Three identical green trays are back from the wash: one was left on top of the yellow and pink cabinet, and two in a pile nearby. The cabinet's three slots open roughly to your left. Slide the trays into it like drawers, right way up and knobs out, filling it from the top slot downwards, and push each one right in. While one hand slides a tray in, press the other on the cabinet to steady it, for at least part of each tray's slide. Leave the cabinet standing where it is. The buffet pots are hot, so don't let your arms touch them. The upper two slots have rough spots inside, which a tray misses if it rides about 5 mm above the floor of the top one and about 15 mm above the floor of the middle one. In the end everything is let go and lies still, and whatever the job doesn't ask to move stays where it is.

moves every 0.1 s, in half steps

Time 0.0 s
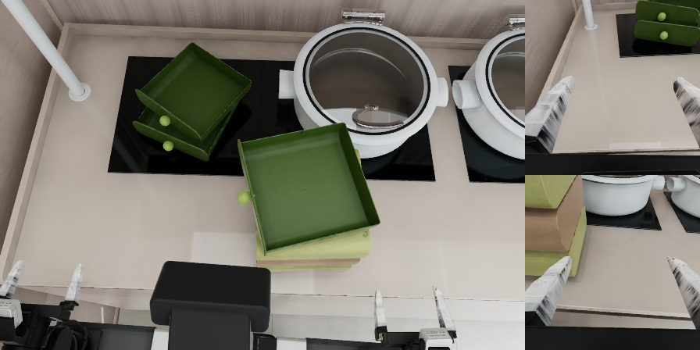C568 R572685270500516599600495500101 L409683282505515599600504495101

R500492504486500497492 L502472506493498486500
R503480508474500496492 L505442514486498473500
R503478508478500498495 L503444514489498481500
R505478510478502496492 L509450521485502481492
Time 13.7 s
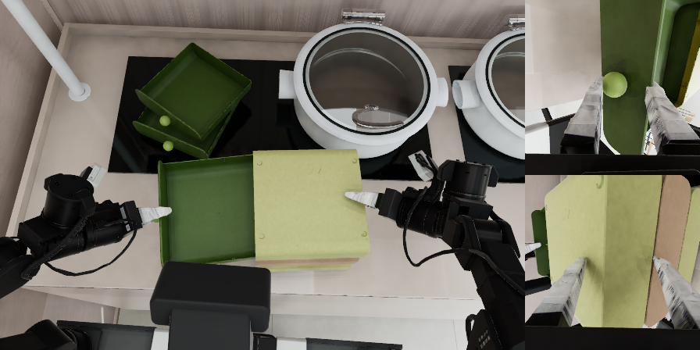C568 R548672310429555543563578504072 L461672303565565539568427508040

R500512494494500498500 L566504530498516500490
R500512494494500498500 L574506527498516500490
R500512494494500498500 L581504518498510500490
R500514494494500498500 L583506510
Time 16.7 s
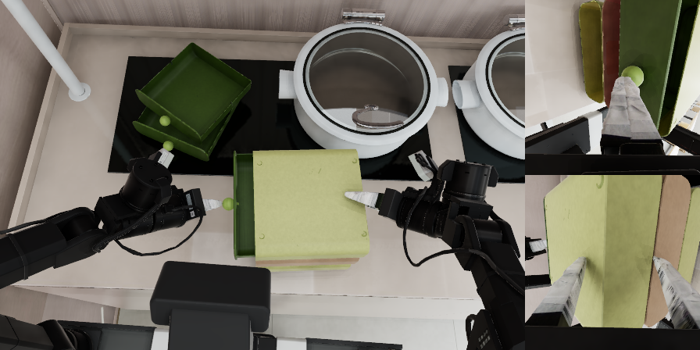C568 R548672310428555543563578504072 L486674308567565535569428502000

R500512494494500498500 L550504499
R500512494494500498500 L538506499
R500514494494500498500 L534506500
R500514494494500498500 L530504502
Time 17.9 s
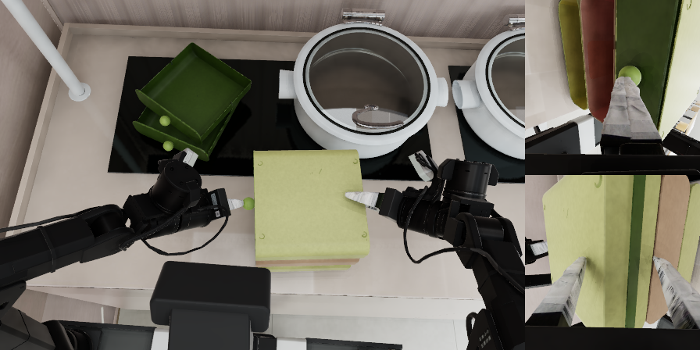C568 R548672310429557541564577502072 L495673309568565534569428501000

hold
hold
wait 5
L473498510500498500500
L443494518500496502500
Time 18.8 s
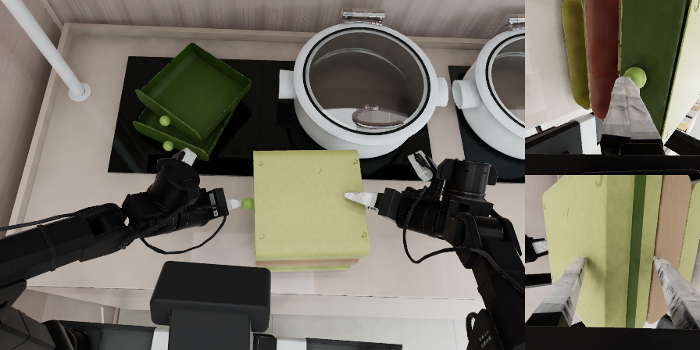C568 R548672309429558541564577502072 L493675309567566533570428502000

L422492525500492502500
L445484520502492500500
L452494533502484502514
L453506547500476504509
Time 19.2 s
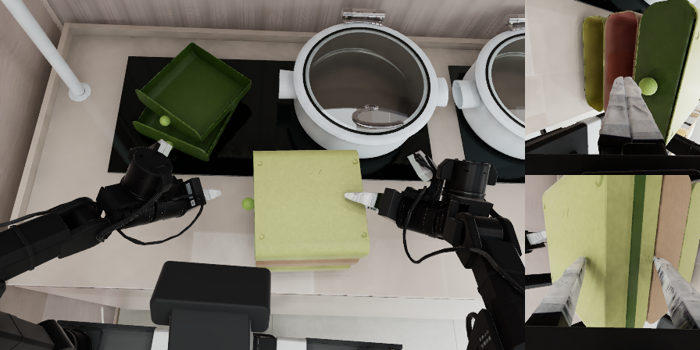C568 R548672309429558541564577502072 L483674315564566538570429506006

L449514552500474506506
L452516555500472506507
L452522561498468506508
L462518555500474506505
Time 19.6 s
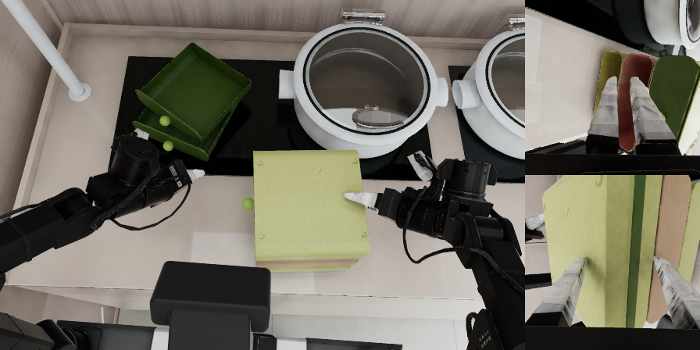C568 R548672309429558541564577502072 L474676324554568550570431519015

L464522555500474506508
L460524559498470506508
L464522553498474506505
L464522557498474506509
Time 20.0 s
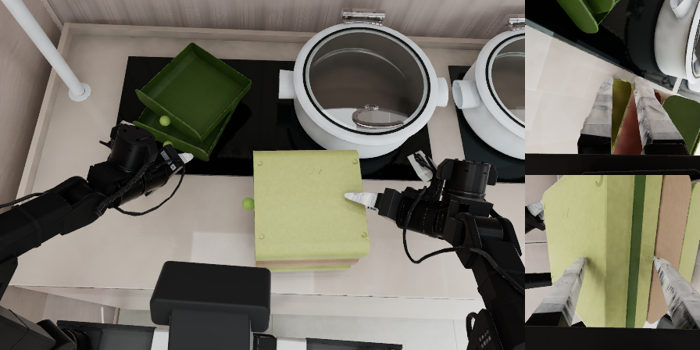C568 R548672309429558541564577502072 L467680334541570558568434531025

L462524561501470508508
L466522554500474506505
L466524554498474506508
L460524561498470506508
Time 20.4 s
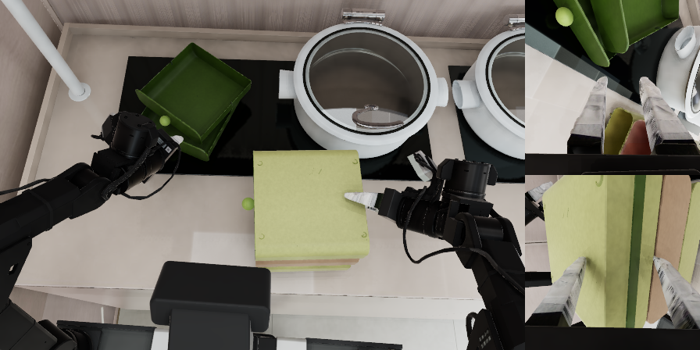C568 R548672309429558541564577502072 L460683344527571565563436543035

L466522554498476506505
L466526554499476508509
L464526555499472508508
L466526552498474506505
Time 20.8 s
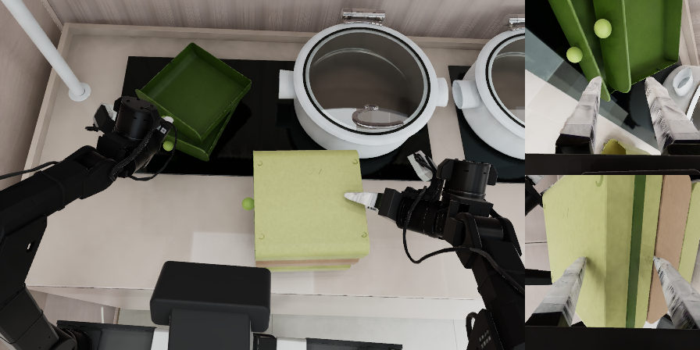C568 R548672309429558541564577502072 L453686354513571569557438553045

L480522531496486504500
L484520525496488504508
L484514525498488504508
L484512527498488502500
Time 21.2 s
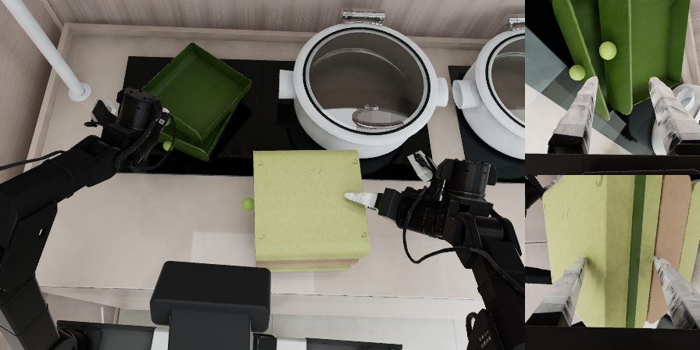C568 R548672309429558541564577502072 L449688359506572569554439559053

L486512523498490502500
L487510519498492502500
L489510515498492502500
L489508515500492502500
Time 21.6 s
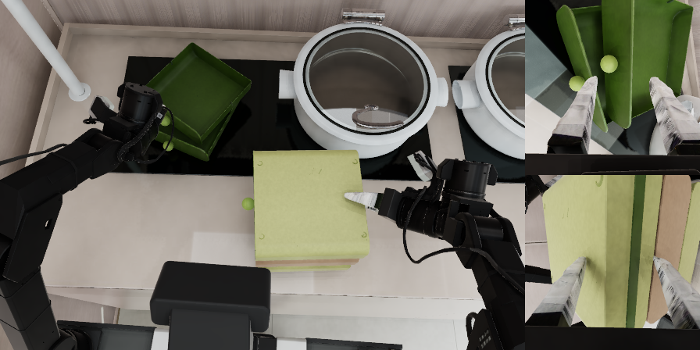C568 R548672309429558541564577502072 L447689362501572569551440562053

L491508515500494502500
L491508515500494502500
L495506510
L498504506
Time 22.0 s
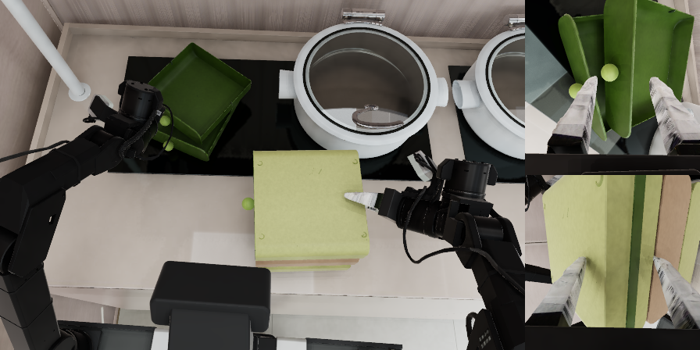C568 R548672309429558541564577502072 L446690364499572569549440563053

hold
hold
hold
hold
hold
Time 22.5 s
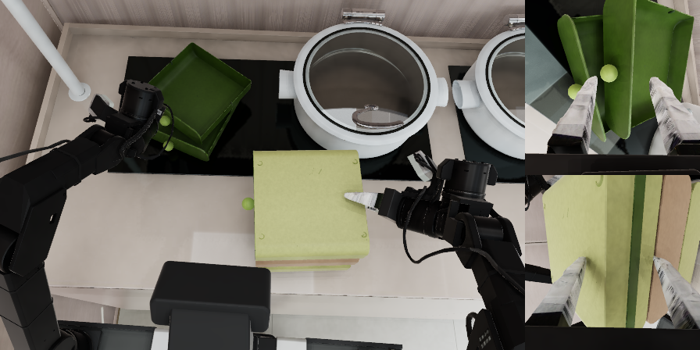C568 R548672309429558541564577502072 L446690365498572569549440563053

hold
hold
L509520509
L515542519500498500500
L520554523
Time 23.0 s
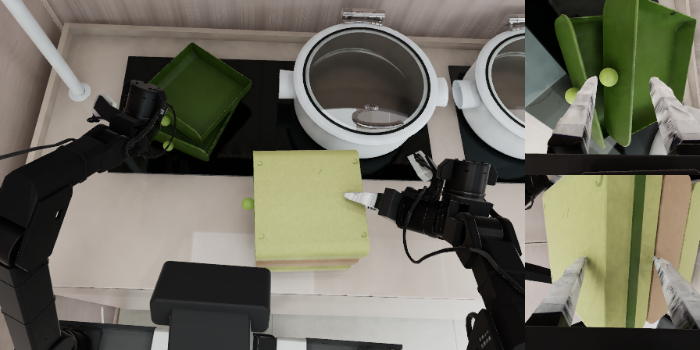C568 R548672309429558541564577502072 L446694367497572569548440564053

L521556521
L523548518
L523542518
L517530513
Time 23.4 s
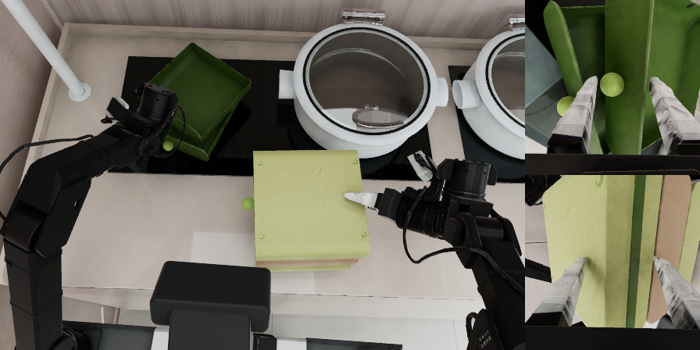C568 R548672309429558541564577502072 L449701370497573569548441565053

L513520509
L508510503500502500460
L508502501500502500460
L506500500500502500460
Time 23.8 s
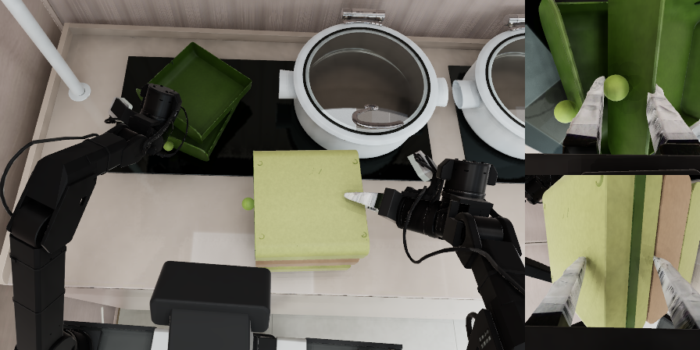C568 R548672309429558541564577502072 L450704371497573568549441565038

L506498500500502500463
L506498500500500500463
L506498500502500500463
L506476500
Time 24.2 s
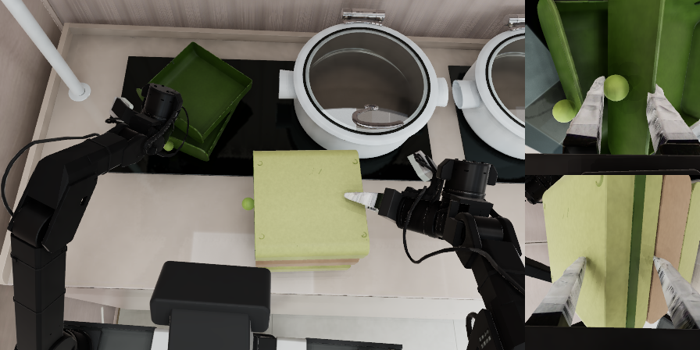C568 R548672309429558541564577502072 L450703371496573568549442565038

L504458500
L502440502
L502432504
L502444506
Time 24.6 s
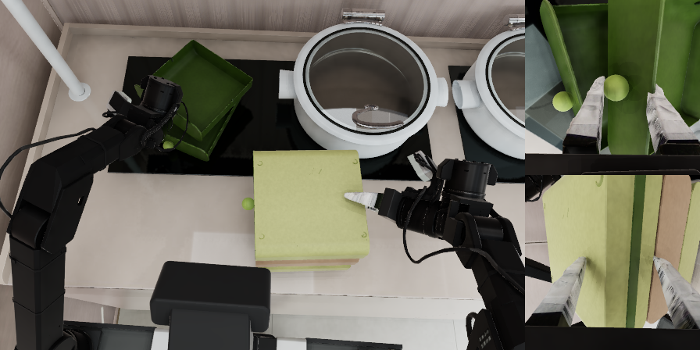C568 R548672309429558541564577502072 L450697371496575566550444566038

L502464506506500498490
L500484502
L500490500
L500490502
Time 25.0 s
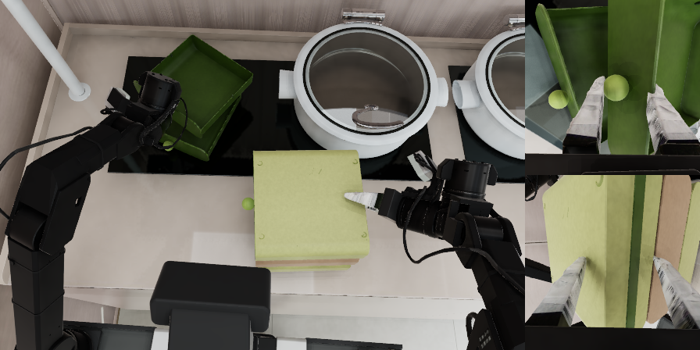C568 R548672309429558541564577502072 L450695371496574567549443566038

L500490502
L500490502
L500492502
L500494500
hold
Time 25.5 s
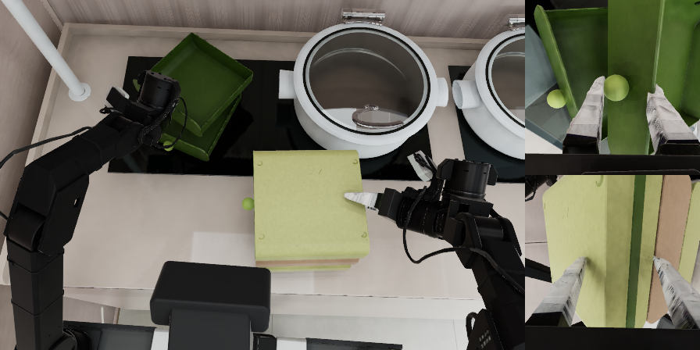C568 R548672309429558541564577502072 L450694371496574568549442565038

hold
hold
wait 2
L484498475500508500490
L469494452500516500490
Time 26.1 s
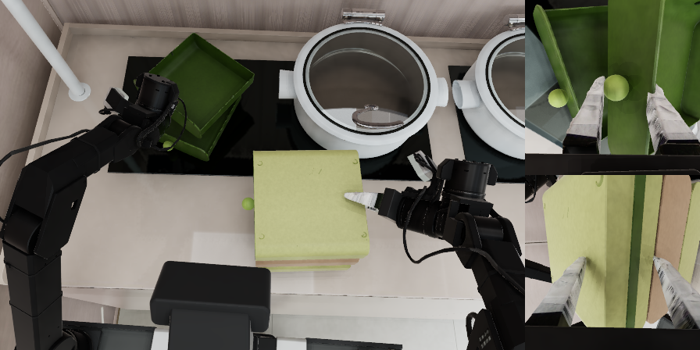C568 R548672309429558541564577502072 L450695369499573568552442563038

L456488439498516500490
L450476437502514498490
L453474435504516496490
L457476435504514498490
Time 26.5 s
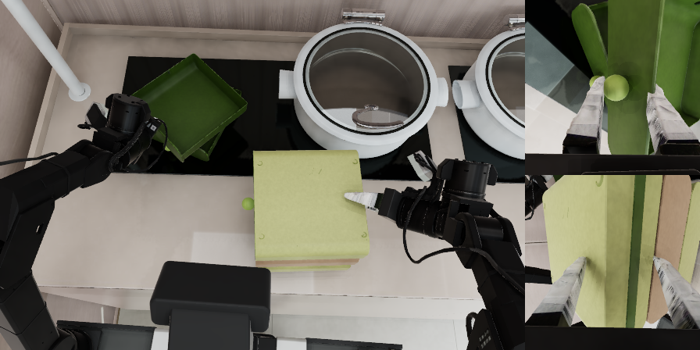C568 R548672309429558541564577502072 L443694357508574566560443557038

L461478432502516498490
L467478428504518498490
L467480432504516498490
L475482428502518498490
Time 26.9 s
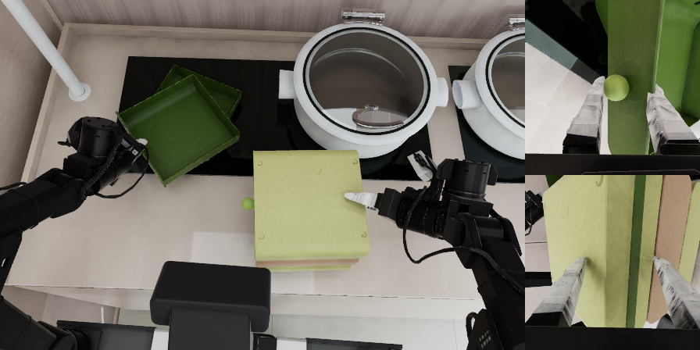C568 R548672309429558541564577502072 L438693344517575564567443548038

L481482425502522498490
L485482429504520498490
L493484428504518498490
L501484426502522498490
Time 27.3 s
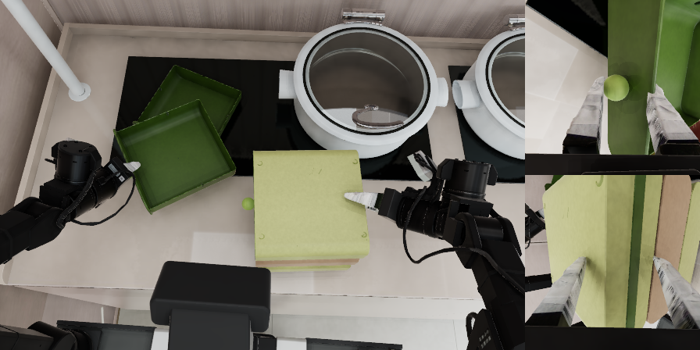C568 R548672309429558541564577502072 L437692332526574562572443539038

L507486427502522498490
L515488427502522498490
L523492426502522498490
L527494430500522498490
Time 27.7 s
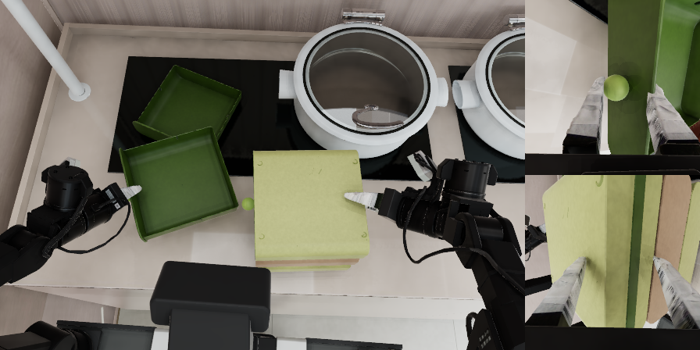C568 R548672309429558541564577502072 L439690319535574558577442528038

L519494453500516498490
L519494463500514498490
L518498467500512498490
L520500467500510500490
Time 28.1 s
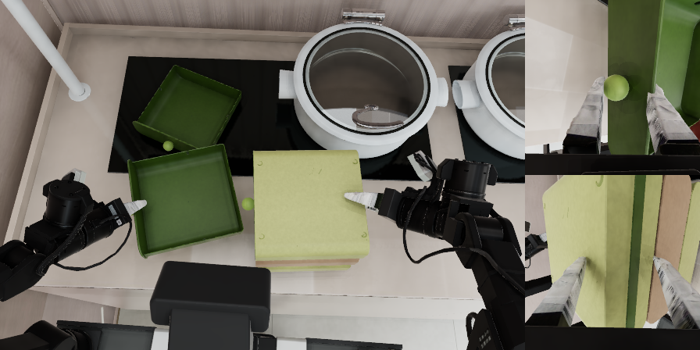C568 R548672309429558541564577502072 L443689311541573555579441520038

L516502469498508500490
L516500475498508500490
L513502479498508498490
L511502481498506498490
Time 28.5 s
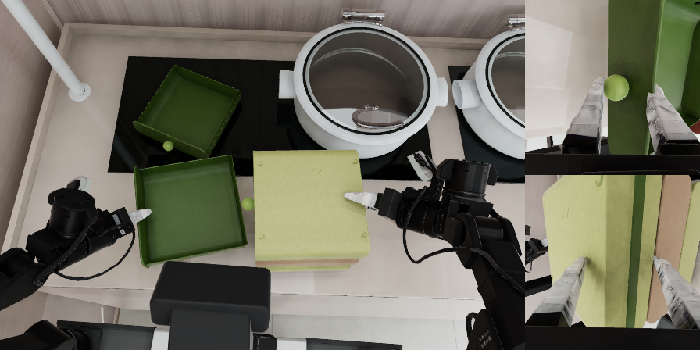C568 R548672309429558541564577502072 L446689307543573553579442516038

L509502481498506500490
L509500483498506500490
L507502485
L503502490
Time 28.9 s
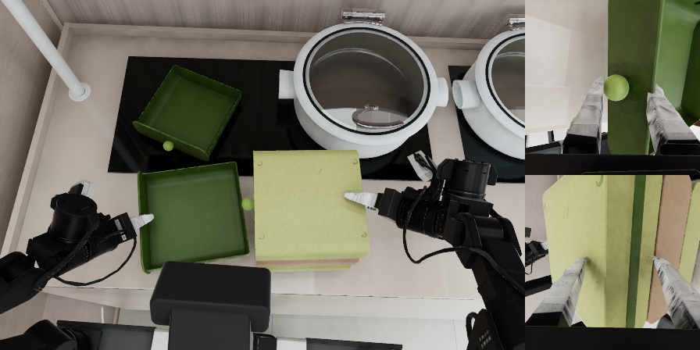C568 R548672309429558541564577502072 L447689305545573551580441514038

L502504494
L502504496
L500504498
hold
L500504498
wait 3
R500508500 L514502497500502500490
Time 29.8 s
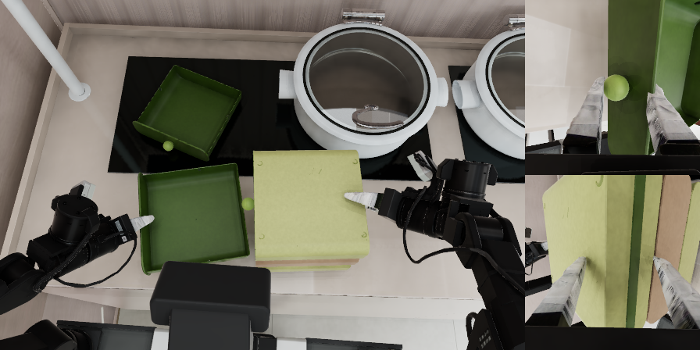C568 R548672309429557541563577502072 L447689304545573551580441514038

R500516500 L528502494500504500490
R502516498 L535500488500506500490
R504514498 L533502482
R504514498 L531500480
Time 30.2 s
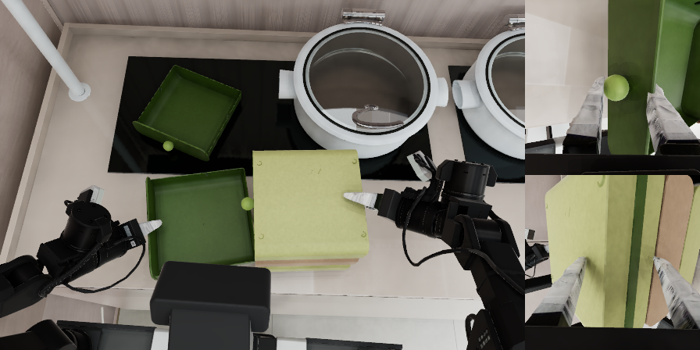C568 R547672310428556541562578504072 L452690302545574550580442514038

R504514496 L531498480
R504514496 L529498490
R504514496 L530498498
R502512496 L533498510500508498490
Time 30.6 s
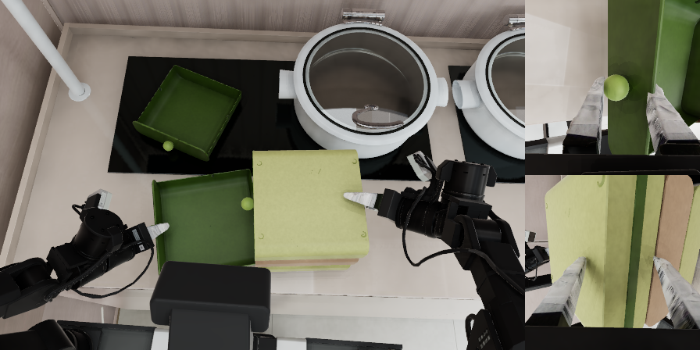C568 R547672310428556541562578504072 L455690301545574551580442514038

R502512496 L537496517500510498490
R504512498 L546498525500512498490
R504512498 L552500529500514498490
R504512498 L562502530500516500490
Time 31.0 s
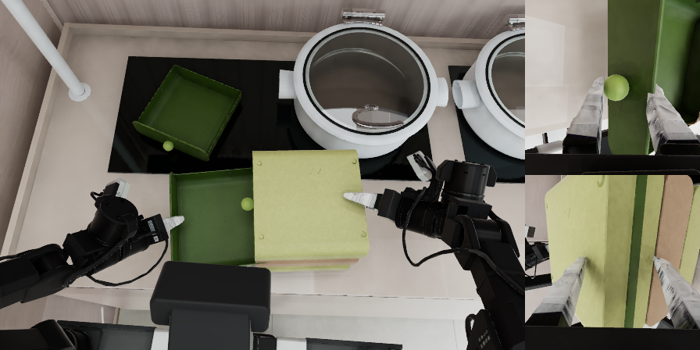C568 R547672310428556541562578504072 L463689305549573548580441507038

R504514498 L570504529498516500490
R504514498 L576504521498510500490
R504512498 L579506509
R504512498 L576508501
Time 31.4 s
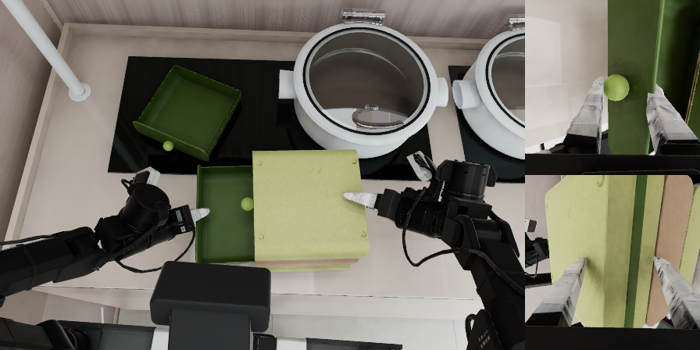C568 R547672310428555541562578504072 L476688308552573545580440503038

R504512498 L576506499
R502512496 L566506499
R502512496 L558506500
R504512498 L542510501
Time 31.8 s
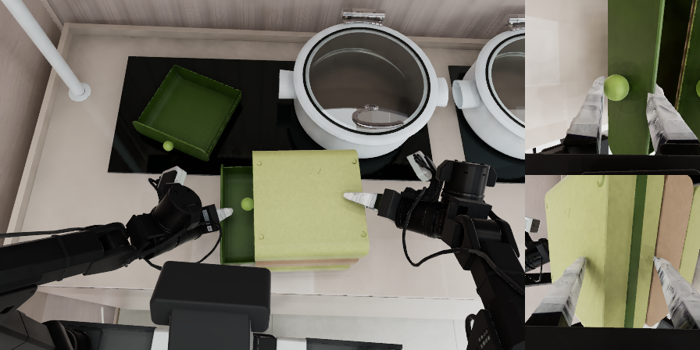C568 R547672310428555541562578504072 L485689308552573544580441503038

R504512498 L532514502
R504512498 L520518501
R504514498 L514520501
R504514498 L508514501500498500524
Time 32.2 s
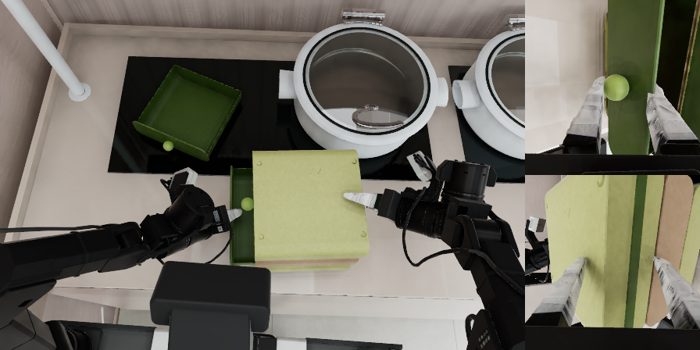C568 R547672310428555541562578504072 L490692309552573544581441503039

R504512498 L502508500500498502524
R504512498496502496500 L502502500500500500520
R504512498
R504512498
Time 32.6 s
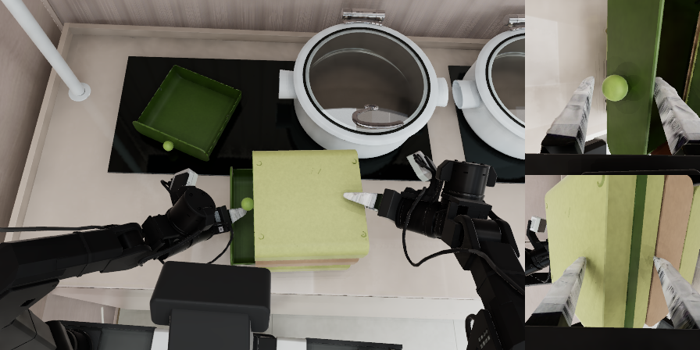C568 R547672310428555541562578504072 L490693309552573544581441504060

R504512498
R504512498
R504514498496502496500 L490486499
R504512498496502496500 L482470499
R504512498494502496500 L474464498502500498493
R504514498494502496500 L472460502503500492493
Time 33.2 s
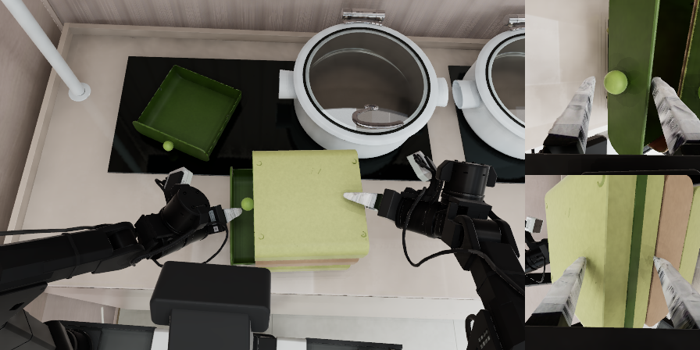C568 R547672310428556542563578504072 L488689308552573544580441503056

R504512498496502496500 L472484500503500488476
R504512498 L472504500501498484479
R504514498496502496500 L470520498501500486468
R504512498 L468524496501500486478
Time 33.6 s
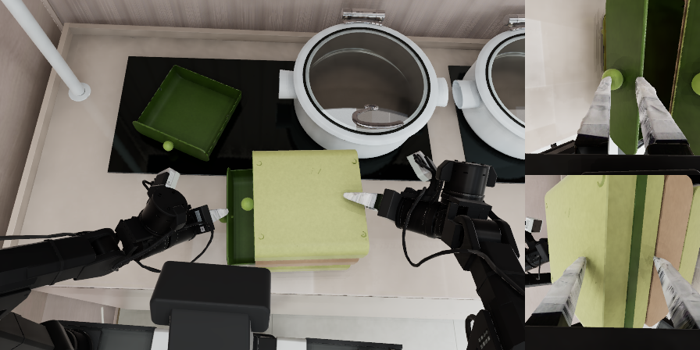C568 R547672310428556542563578504072 L484689308560566544573432502021

R504512498494502496500 L482524497501498488474
R504512498494502498500 L498520498501498490484
R504512498494502498500 L522512500
R504514498 L536510500
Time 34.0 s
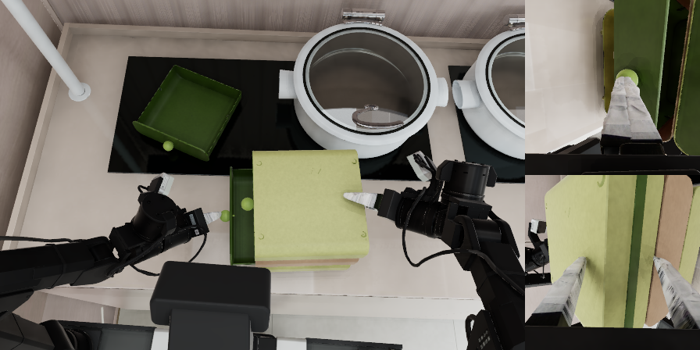C568 R547672310428556542563578504072 L484691308564561546569427501000

R502514496 L548510497
R502512496 L550508495
R502512498 L536512494
R504512498496502496500 L528514494
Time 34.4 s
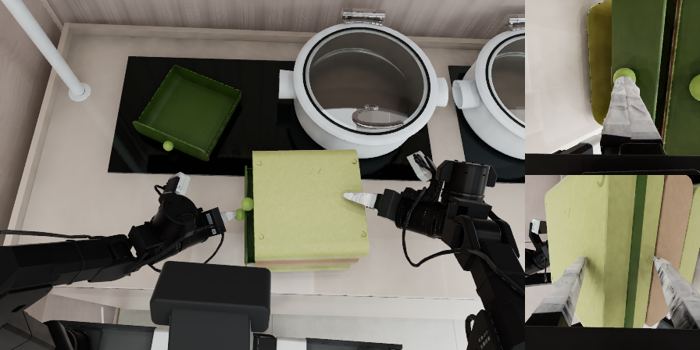C568 R547672310428556542563578504072 L492690308565561546568427500000

R504512498 L524512496
R504514498494502498500 L524510496
R504514498494502498500 L522510496
R504512498494502496500 L516510497
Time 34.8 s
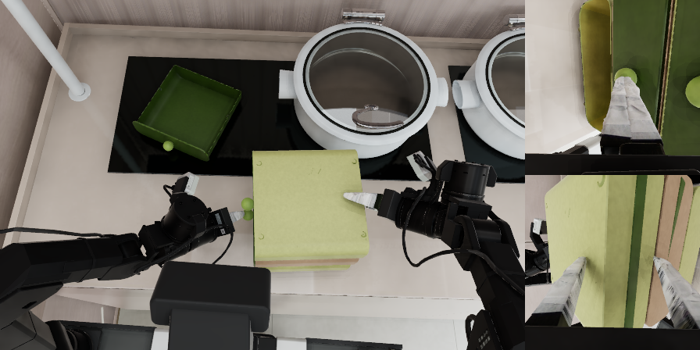C568 R547672310428556542563578504072 L495690309565561546568427500000

R502506496494502496500 L504510496
R504502496 L496510496
R504496498 L490510497
L492508499
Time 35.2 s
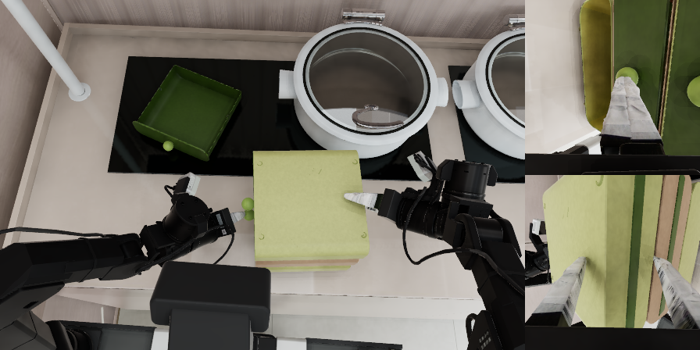C568 R548672309429557541564577502072 L495691308565561546568427501000

L494506498
L496504500
L496504500
L498504500
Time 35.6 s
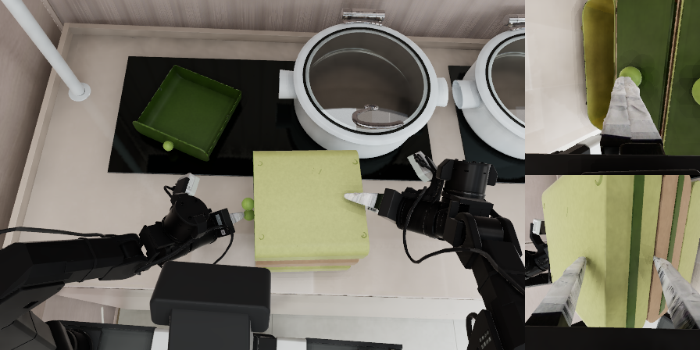C568 R548672309429558540564577501072 L495691308564562546569428501000

hold
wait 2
L470496508498496500500
L441494518498494500500
L422490525500492500500
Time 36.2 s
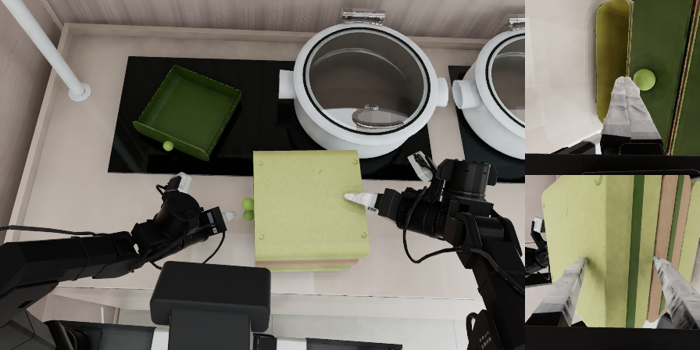C568 R548672309429558540564577501072 L491693309563564544570429503000

L443482522502492498500
L450490533500480498514
L447500544498470498510
L453506539498474500507
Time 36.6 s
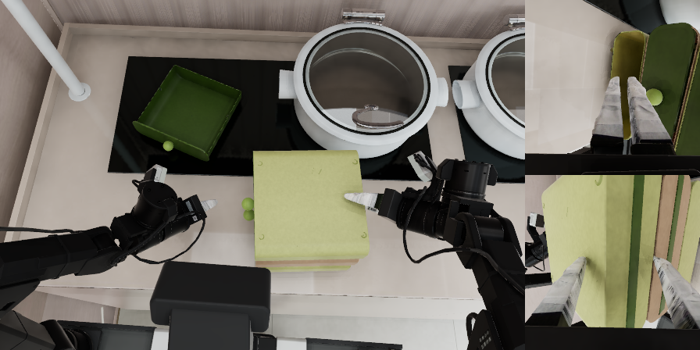C568 R548672309429558540564577501072 L479693315557564551569429513010

L455508543498470500507
L452510553498462498508
L446514560498460500513
L444518560496460500509
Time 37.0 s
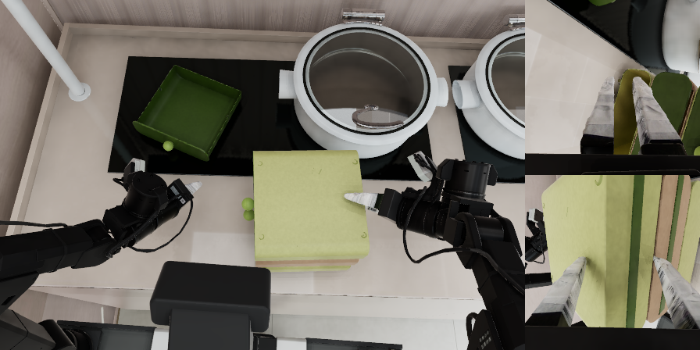C568 R548672309429558540564577501072 L470694325544564563563428530022

L446522560494458500512
L446522562494458500509
L448520562496458502513
L446522562494458502509
